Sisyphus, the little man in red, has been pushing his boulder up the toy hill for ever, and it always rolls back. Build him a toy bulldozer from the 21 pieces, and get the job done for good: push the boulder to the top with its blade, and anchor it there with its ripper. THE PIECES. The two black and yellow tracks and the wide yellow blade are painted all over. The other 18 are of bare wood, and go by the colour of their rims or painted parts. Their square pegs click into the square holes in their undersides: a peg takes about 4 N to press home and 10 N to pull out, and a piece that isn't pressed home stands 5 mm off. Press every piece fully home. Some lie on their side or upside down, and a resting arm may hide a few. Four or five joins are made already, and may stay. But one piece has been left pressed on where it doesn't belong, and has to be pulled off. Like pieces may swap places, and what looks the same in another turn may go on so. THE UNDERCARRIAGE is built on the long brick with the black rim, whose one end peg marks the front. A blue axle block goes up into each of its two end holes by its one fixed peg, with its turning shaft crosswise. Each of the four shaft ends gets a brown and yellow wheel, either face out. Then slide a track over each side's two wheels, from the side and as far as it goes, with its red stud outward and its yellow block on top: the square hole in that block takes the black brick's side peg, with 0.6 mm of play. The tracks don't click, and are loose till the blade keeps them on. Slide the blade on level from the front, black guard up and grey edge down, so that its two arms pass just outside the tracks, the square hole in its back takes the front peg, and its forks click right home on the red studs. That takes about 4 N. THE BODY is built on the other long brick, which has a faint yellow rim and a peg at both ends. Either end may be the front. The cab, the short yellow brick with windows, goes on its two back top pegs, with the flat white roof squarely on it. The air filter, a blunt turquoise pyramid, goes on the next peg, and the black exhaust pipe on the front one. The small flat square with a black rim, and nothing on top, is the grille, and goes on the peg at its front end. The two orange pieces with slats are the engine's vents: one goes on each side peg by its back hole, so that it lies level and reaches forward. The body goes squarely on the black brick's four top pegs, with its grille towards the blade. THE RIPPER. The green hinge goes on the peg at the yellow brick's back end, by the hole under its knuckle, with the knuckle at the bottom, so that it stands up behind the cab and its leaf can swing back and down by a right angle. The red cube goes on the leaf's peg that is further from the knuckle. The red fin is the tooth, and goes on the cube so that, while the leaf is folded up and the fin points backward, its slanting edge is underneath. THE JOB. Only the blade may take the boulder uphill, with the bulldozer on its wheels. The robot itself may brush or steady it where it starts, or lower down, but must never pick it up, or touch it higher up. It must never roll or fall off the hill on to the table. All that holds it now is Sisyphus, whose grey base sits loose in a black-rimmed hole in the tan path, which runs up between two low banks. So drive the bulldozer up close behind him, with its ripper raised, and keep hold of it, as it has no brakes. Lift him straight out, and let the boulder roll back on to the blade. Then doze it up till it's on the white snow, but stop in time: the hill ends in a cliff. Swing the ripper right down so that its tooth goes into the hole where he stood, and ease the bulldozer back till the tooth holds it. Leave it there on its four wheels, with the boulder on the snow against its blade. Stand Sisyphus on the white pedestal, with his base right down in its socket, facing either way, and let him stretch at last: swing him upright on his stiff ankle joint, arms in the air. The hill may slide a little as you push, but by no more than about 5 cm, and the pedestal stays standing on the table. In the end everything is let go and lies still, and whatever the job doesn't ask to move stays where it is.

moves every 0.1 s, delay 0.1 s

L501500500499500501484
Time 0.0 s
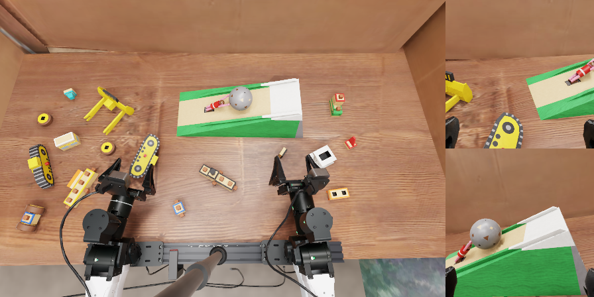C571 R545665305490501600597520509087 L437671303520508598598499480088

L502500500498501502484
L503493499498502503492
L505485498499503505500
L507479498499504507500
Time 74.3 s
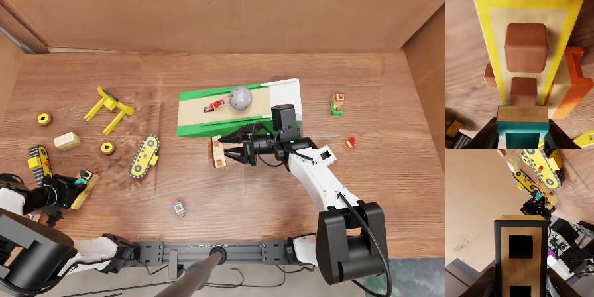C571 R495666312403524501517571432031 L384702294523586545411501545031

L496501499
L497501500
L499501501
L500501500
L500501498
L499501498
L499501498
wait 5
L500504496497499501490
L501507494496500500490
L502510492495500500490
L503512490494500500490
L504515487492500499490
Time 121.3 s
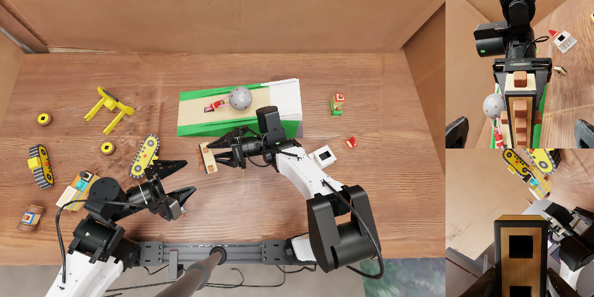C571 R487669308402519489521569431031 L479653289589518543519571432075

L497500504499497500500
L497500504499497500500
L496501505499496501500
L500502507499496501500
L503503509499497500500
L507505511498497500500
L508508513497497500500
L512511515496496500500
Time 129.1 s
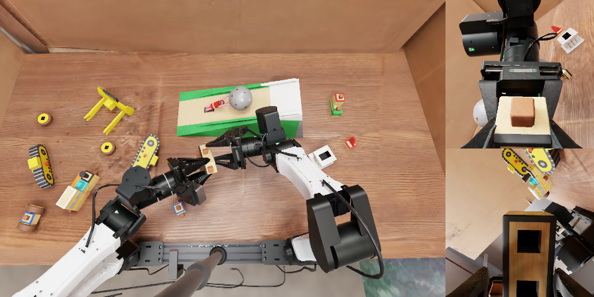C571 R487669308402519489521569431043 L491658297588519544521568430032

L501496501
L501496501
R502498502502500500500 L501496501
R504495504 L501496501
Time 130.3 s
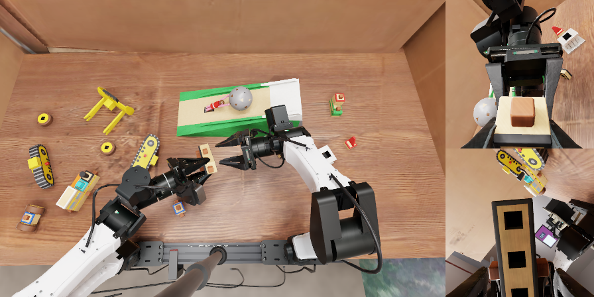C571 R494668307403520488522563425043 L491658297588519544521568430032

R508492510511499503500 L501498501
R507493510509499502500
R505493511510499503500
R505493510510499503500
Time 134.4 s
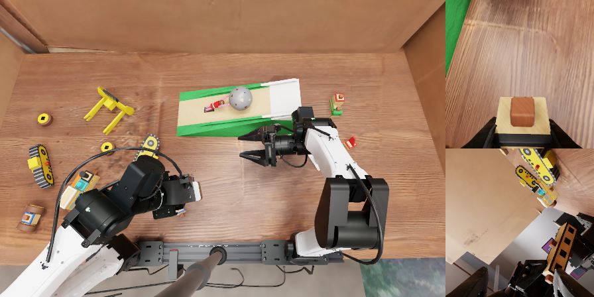C571 R509666312402520501513568428043 L474666281550583524522514403031

R502501503 L492525497486491515490
R502501503 L493525497487491516490
R502501503 L492525497488491516490
R502500503 L491524496489491517490
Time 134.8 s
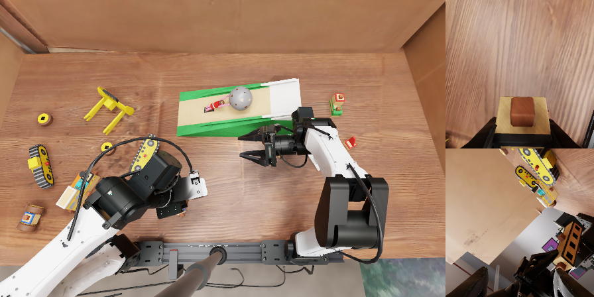C571 R509667312402520501513568428043 L472673280534593513527504404031

R502500503 L490524495489492518490
R501500502 L490523495490492519490
R501499502 L489522495490492519490
R501499502 L487520495492492520490
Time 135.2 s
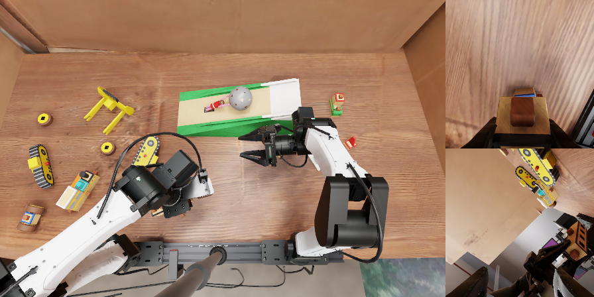C571 R509667312402520501513568428043 L471681278515599503532497405031

R501499502 L486519494492493521490
R501499502 L486518494493493522490
R501499502 L485517494494494522490
R501499502 L485517495496495520490
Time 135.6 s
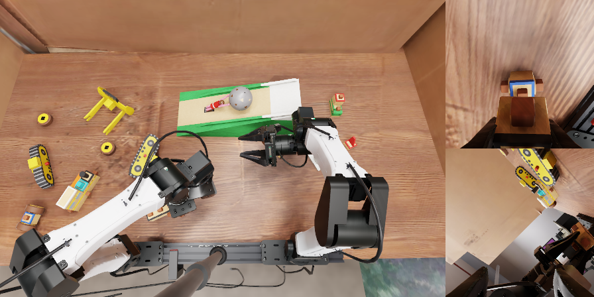C571 R509667312402520501513568428043 L468688277494600493537496407031

R501499502 L486516495497496517490
R501499502 L487513496498496514490
L488512495498497511490
L489511495499498508490
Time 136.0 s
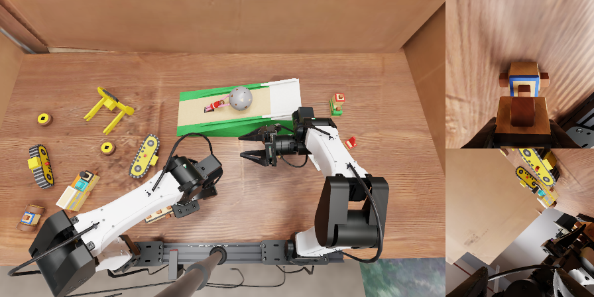C571 R509667312402520502513569428043 L466692276480597490540499408031

L489511494498498507490
L489513493498498507490
L488513492497499507490
L486514490497499507490
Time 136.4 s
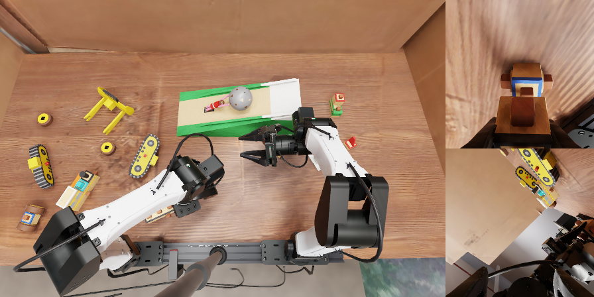C571 R509667312402520502513568428043 L466694276478597490540500409031

R500499502 L485514489496499507490
L485513489496499507490
L486510490497499507490
L487509491497499506490
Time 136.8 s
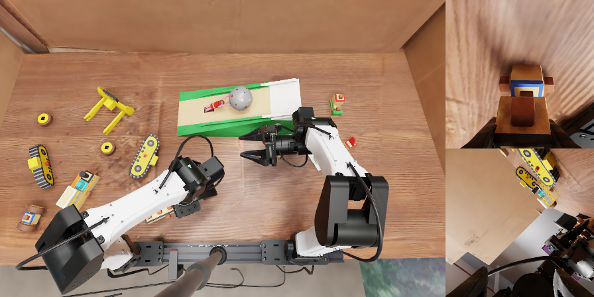C571 R509667312402520502513568428043 L465695276477597490540500409031

L487508491497499506490
L487508491497499506490
L487508491497499506490
L487508491497499506490
L487508491497499506490
L490506493498499505490
L494503496499499503490
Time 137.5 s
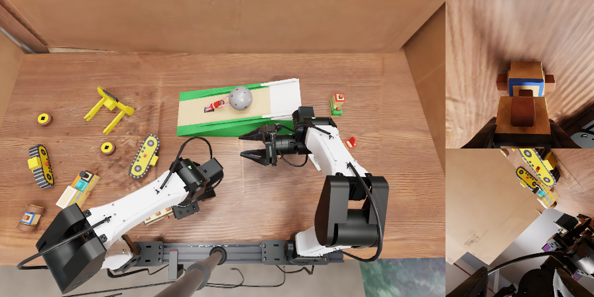C571 R509667312402520502513569428043 L463697275474596489541500409031

L497501497
L497501497
L497501497
L497501498
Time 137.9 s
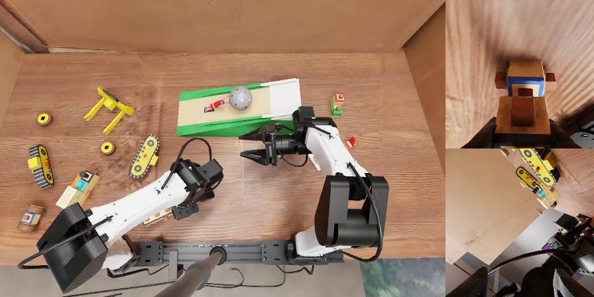C571 R509667312402520502513569428043 L463697275473596489542501409031

L498500498
L498500498
L498500498
L498501498
L498501498
L498500498
L498500499
L498500499
L498500499
L498500499
L498502498
L498504497498499501490
L498504497
L500503498
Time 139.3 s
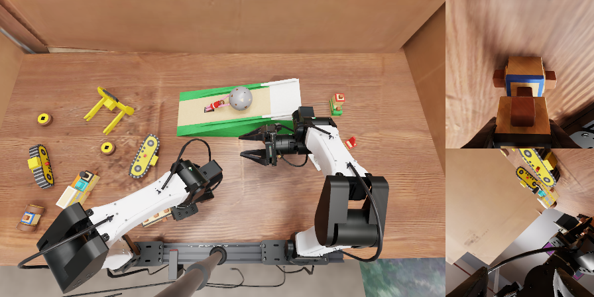C571 R509667312402520502513569428044 L462698274472595488542500409031

L500503499
L501502499
L501502499
L501502500
L501502500
L501501500
L501501500
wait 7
L502501499
L503501499
L502502499
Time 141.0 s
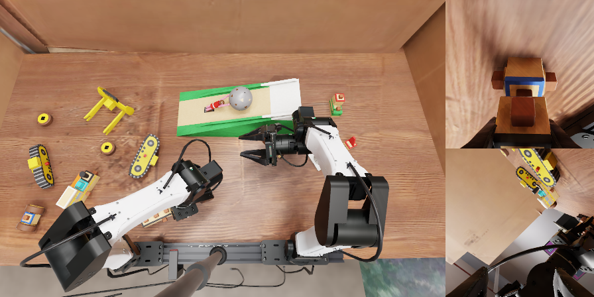C571 R509667312402520502513569428044 L462699274472595487542500409031

L502502499
L502502499
L501502499
L502502499
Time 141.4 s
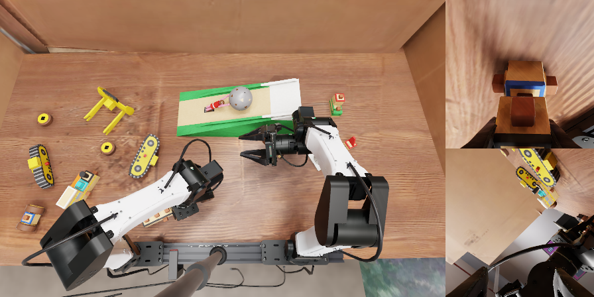C571 R509667312402520502513569428044 L462700274472595487542501409031

L503502499500500499490
L503502498
L502502497
L501502496
L499502495
L499502496
L498502498
L499502499
L501502500
L502503499
L503503498
L502503497
L501503496
L500503497
L500503498
L500503498
L500503498
L500503498
L500503498
L500503498
L500503498
L500503498
L500503498
L500503498
L500503498
L500503498
L500503498
L500503498
L499501496
L498499494
L498500495
L499501495
L501501498
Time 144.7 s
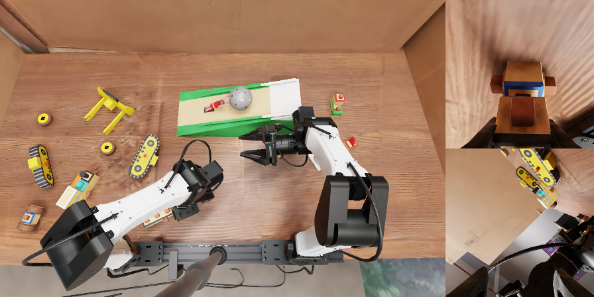C571 R509667312402520502513569428044 L462700274472595487543500410031

L502502498
L502501497
L502501496
L500501494
L497501492
L496502494
L495502497
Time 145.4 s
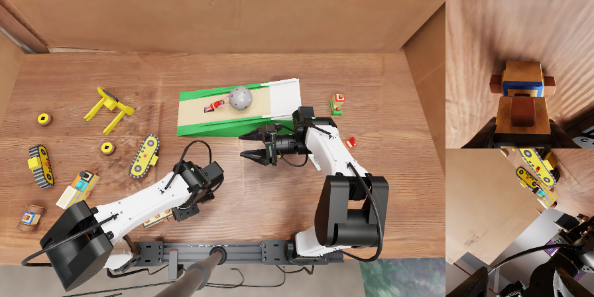C571 R509667312402520502513569428044 L462700273472595488542501409031

L501500502
L506498505
L507498504
L509498503
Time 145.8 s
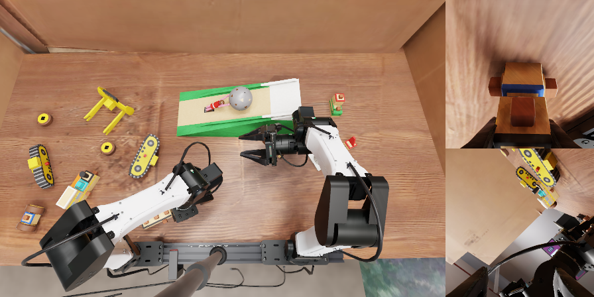C571 R509667312402520502513569428044 L461701273471595487543501409031

L507497500
L505497499
L503497499
L502497500
L503497501
L504497502
L504497502
L505497502
L505497501
L504497501
L504497501
L504497501
L504497501
L504497501
L504497501
L504497501
L504497501
L504497501
L504498501
L503498502
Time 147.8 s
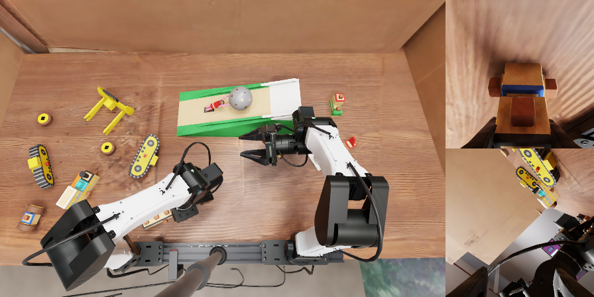C571 R509667312402520502513569428044 L462701273471595487543500410031

L503498502
L503498502
L503498502
L502498502
L502498502
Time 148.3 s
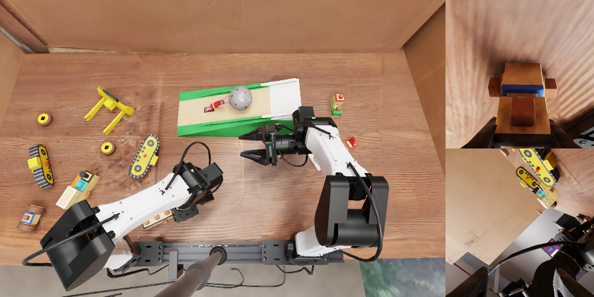C571 R509667312402520502513569428044 L462701273472595486543500410031

L501498502
L501498503
L501498503
L501498503
L502501503
L503504503502500498490
L503507503501499498490
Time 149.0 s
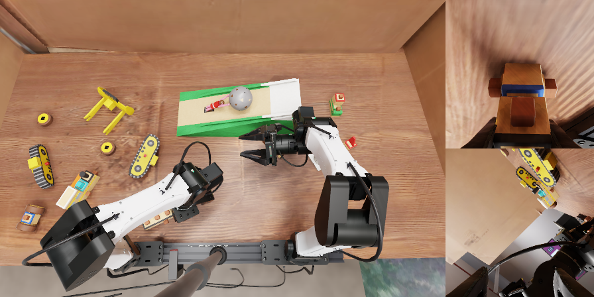C571 R509667312402520502513569428044 L462701272473595486543499410031

L503509502501499498490
L501512500501498497490
L500514499500498495490
L495512496497498499490
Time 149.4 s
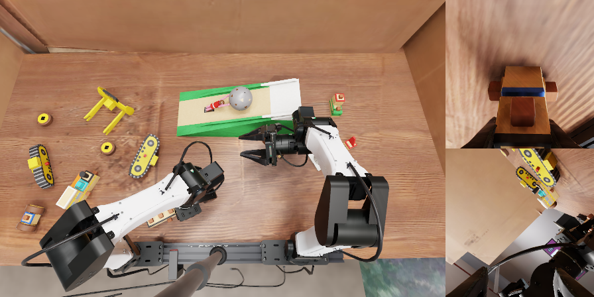C571 R509667312402520502513569428044 L465702274478597489543500410031

L493510495493499503490
L494510495495499506490
L495510495497499508490
L494510494500499506490
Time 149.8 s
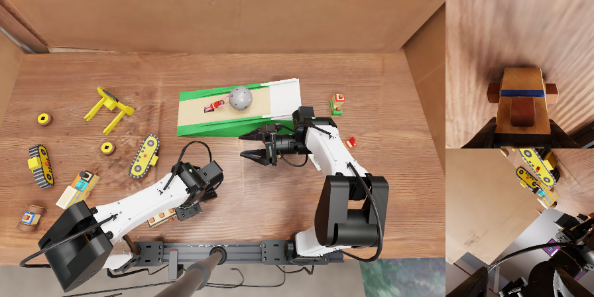C571 R509667312402520502513569428044 L465702274479597488544499410031

L493510495502499503490
L492510495499498503490
L492510495497498502490
L489506494496499504490
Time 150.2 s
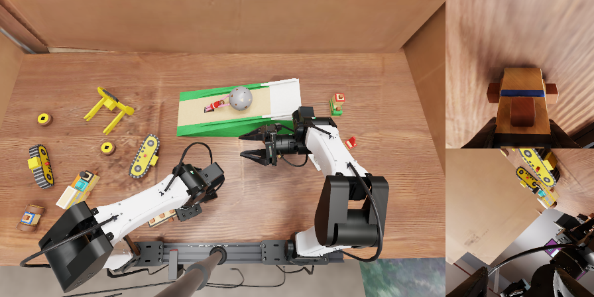C571 R509667312402520502513569428044 L466702274478597490544500410031

L487501492495499505490
L487498492496499505490
L488494493496499505490
L491496496498499504490
L494498499
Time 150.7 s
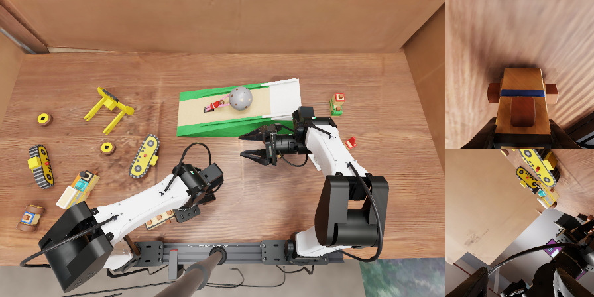C571 R509667312402520502513569428044 L464702272475596487544499410031

L497499501
L496499501
L496499501
L496499501
L496499501
L496499501
L497499501
L497499501
L498499501
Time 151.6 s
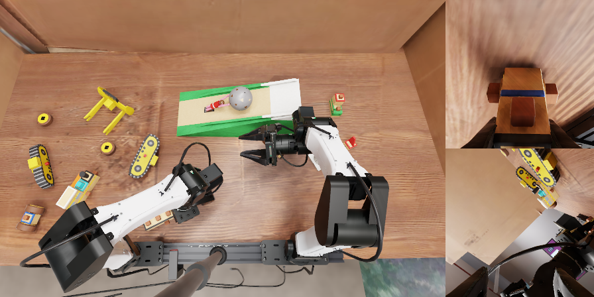C571 R509667312402520502513569428044 L463701272474596486544499410031

L498499501
L498499501
hold
hold
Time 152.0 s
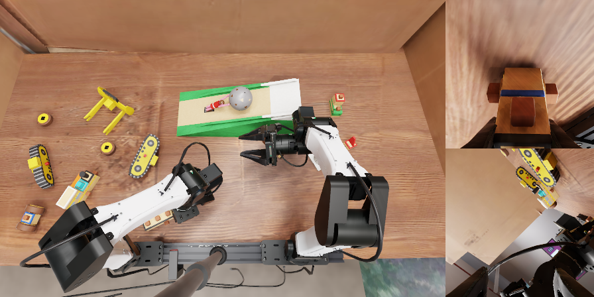C571 R509667312402520502513569428044 L463701272474595486544498410031

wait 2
R505500498500501500500 L503493503502500498490
R509501496501502500500 L506487505503500497490
R517502494503504499500 L507481507503500496490
R522503491504505499500 L507479506503500497490
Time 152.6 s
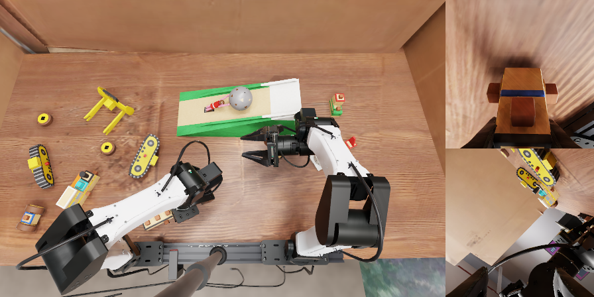C571 R511666312402520503511567427044 L463698273476596487544499410031

R527503486505506498500 L513482513502499496490
R529503481506506498500 L522486520502498495490
R524502481508504498500 L528493528503497493490
R517501483510502497500 L529502528501498494490
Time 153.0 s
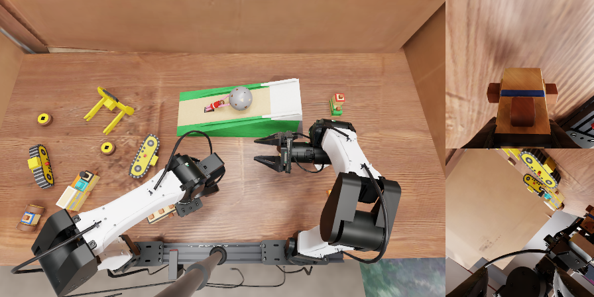C571 R520666309403519512503564423044 L469691278482598492546501411031

R511502486510500497500 L526507526500498495490
R508501487507500498500 L528507527501498494490
R506501488506500498500 L530506529502499493490
R504501488505500498500 L529506528501499493490
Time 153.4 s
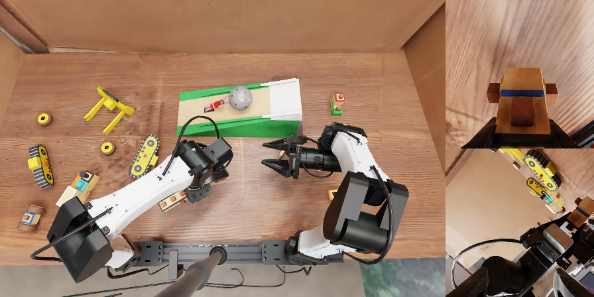C571 R525665306403519516501568427044 L477690288489599495549501413031

R501503490502499499500 L528507529501499493490
R500504491 L528508531502499493490
R499505493500499499500 L527508530502500493490
R499505493 L527510531502500493490
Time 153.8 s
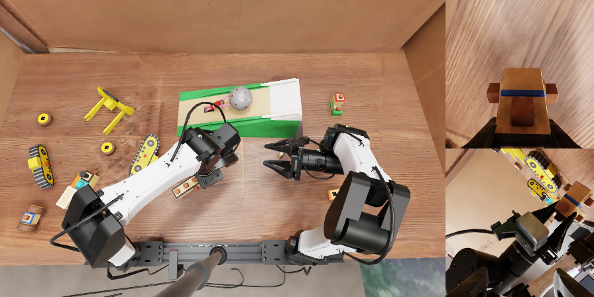C571 R526665305403519517501570429044 L485689298498600501553502415031

R499505493 L526512531501500493490
R499505493 L524513529501500494490
R499504493 L517513518500501496490
R499504493 L511519509499502498490
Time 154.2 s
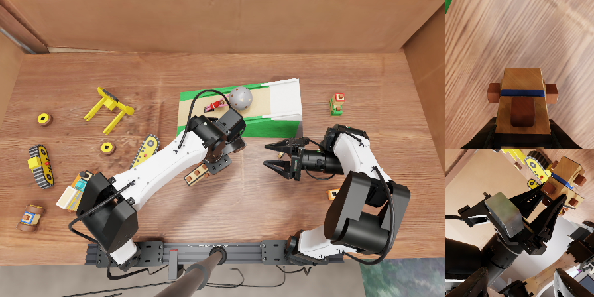C571 R526665305403519517501570429044 L492690308505600505555502417031

R499504493 L508525504498502499490
R499504493 L506529502497502500490
R499504493 L501531498495502502490
R499504493 L498529495495502503490
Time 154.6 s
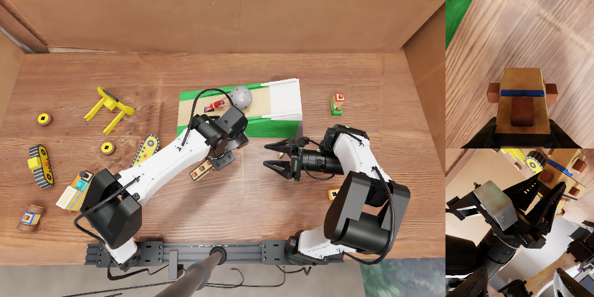C571 R526665305403519517501570429044 L496691312509599508556502417031

R499504493 L497529493494502503490
R500503495 L496529492494502503490
R500501497 L496530491494502503490
L495530491494503503490
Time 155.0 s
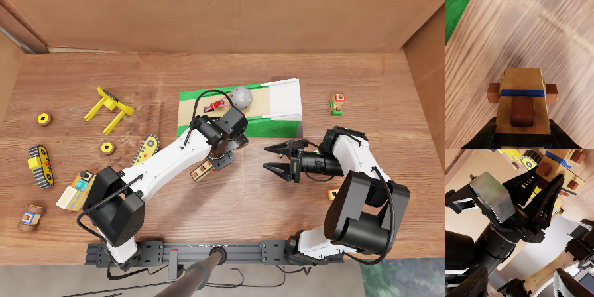C571 R526667304403519516501569427044 L496694312509599508556502417031

L496529491494503503490
L496528490494503503490
L496526491495502503490
L496524491495502503490
